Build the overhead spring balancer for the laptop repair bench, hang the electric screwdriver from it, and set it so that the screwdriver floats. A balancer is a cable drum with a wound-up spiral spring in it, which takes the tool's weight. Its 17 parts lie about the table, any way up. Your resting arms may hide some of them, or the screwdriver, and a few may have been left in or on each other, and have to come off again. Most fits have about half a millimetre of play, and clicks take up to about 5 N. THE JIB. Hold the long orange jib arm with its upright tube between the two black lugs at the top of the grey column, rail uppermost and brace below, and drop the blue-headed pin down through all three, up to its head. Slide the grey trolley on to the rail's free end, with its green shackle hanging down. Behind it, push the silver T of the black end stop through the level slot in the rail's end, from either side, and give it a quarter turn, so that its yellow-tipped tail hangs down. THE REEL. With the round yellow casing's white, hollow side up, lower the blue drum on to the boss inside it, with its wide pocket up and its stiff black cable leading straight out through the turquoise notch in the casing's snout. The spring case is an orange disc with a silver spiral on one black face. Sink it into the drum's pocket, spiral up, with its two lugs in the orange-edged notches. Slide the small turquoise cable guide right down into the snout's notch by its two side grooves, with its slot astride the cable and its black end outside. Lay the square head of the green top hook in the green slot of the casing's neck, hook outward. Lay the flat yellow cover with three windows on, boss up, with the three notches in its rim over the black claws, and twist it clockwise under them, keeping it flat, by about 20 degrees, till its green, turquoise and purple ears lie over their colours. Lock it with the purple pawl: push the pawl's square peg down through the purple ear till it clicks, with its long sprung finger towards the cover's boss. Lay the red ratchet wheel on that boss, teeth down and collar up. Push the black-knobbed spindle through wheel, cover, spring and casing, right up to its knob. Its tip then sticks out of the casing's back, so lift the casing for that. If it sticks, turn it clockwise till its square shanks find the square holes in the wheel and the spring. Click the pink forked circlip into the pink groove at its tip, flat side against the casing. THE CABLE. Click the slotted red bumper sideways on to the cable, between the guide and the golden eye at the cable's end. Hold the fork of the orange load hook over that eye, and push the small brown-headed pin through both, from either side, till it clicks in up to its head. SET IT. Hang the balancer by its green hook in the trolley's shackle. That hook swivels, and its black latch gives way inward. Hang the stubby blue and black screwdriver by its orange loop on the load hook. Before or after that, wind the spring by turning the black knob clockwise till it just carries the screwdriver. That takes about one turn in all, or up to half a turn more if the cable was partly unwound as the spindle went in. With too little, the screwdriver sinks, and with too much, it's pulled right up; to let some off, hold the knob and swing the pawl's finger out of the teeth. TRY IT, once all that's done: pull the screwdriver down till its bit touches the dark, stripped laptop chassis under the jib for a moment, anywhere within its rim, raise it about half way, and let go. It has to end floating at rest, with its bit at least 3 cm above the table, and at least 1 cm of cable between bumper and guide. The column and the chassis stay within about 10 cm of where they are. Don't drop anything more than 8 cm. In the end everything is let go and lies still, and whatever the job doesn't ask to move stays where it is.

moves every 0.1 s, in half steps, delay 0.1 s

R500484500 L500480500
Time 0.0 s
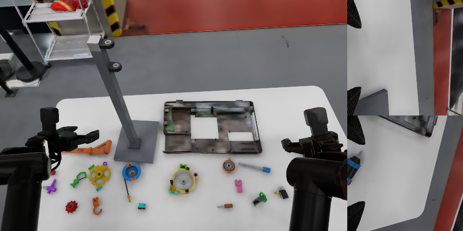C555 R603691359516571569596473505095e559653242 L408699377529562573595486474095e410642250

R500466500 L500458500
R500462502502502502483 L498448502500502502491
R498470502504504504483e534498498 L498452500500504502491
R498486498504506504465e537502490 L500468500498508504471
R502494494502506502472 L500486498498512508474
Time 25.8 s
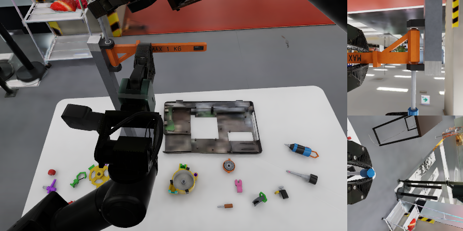C555 R459564361425550543551501586017e566549283 L481589361509498600500400498020e422638263

R502514500
R500530500 L500500500500500500496
R500538500 L500500500500500500494
R500540500 L500500500500500500495
R500538500
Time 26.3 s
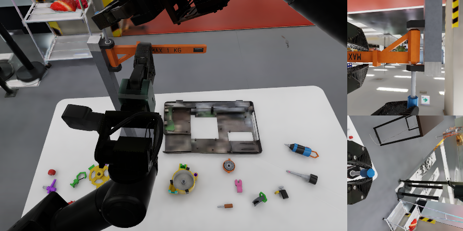C555 R459570361425550543551501586017e568553284 L481589361509498600500400498024e422638263

R500532500
R500528500
R500524500
R500520500
R500512500
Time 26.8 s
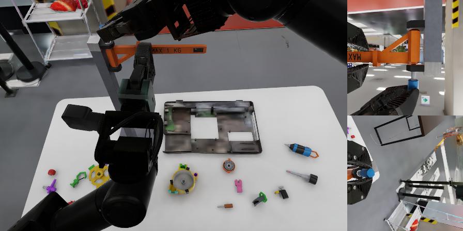C555 R459577361425550543551501586017e570557285 L481589361509498600500400498024e422638263

R502514500
R502518500
R502518500
R502516500
R502516500
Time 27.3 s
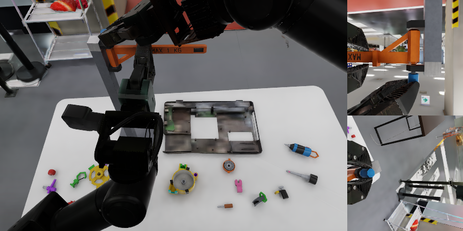C555 R459580361425550543551501586017e571559286 L481589361509498600500400498024e422638263

R502512500
R502508500
R502506500
R502506500
R502506500
R502506500
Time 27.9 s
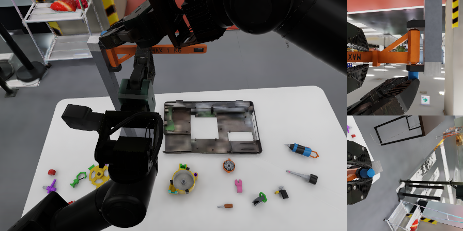C555 R459581361425550544551501586017e572560286 L481589361509498600500400498024e422638263

R500506500
R500506500
R502506500
R500506500
R500506500
R500506500
R502506500
R502506500498500500516 L500500500500500500476
R500506500498500500516 L500500500500500500476
R498494502500500502512 L500500500500500500481
R498488500502498502505 L500500500500500500481
R496490500 L500500500500500500481
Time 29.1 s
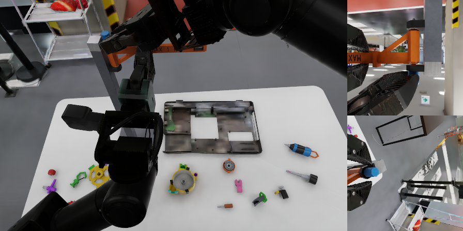C555 R459583360425551543551502586031e572560286 L481589361509498600500400498020e422638263

R500492502
R500494500
hold
R504494498
R508490496
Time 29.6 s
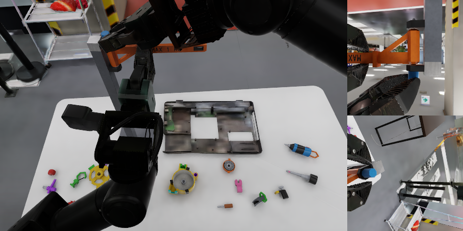C555 R459582360425550543550502586032e573560286 L481589361509498600500400498020e422638263

R527474485
R541460474
R537460482
R543470480
R555478473
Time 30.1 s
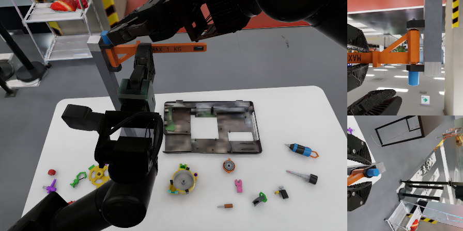C555 R466575356425550543550502587032e579557283 L481589361509498600500400498020e422638263

R561474475
R563484477 L500500502500496500490
R565496475e553520480 L500500506500492500490
R571502475e555524479 L500500508500492500490
R569502475 L500500508500490500490
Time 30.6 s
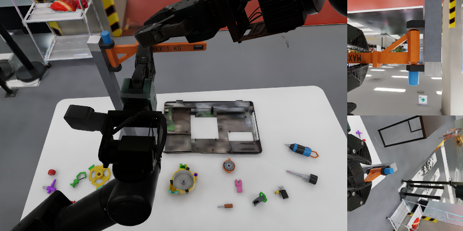C555 R482571350425550543550501587032e591558277 L481589361506498600500400498020e424638263

R571504475 L500500508500490500490
R569502473 L500500508500490500490
R569504475498502500495 L500500508500490500490
R563502477498502500495 L500500508500490500490
R555502479 L500500506500492500490e509486516
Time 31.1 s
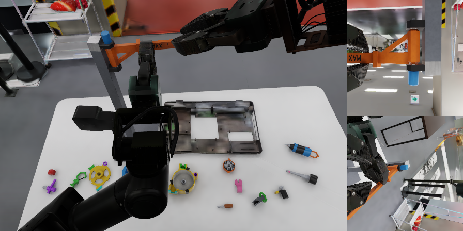C555 R499571344425550543551502586030e604562270 L481589363498498600501400498020e430638265

R545502482e527518479 L500500504500494500490e503484516
R524504491e514516491
R518504493
R520506491
R524502493
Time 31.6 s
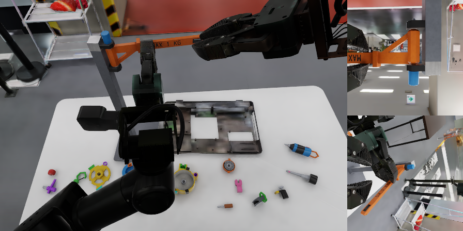C555 R508571340425550543551502586028e610564265 L481589364494498600501400498020e431637268

R518504493
R516504495 Le494488510
R514504495 Le491486512
R514504495
R514504495
